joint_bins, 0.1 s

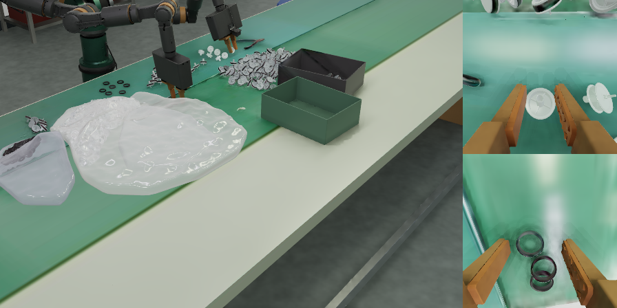R joints 165 -117 77 24 10 -96 129, 604 -145 10, 3 11 -99, 99 -14 2, 40. L joints -109 -108 126 -107 21 120 -28, 492 263 27, 30 9 -95, 4 -100 -9, 22. Camera 1802 -1306 826, -55 65 -53, 77 64 0

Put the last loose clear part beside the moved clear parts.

127 128 128 128 128 129 128 134 128 128 128 128 128 127 128 51
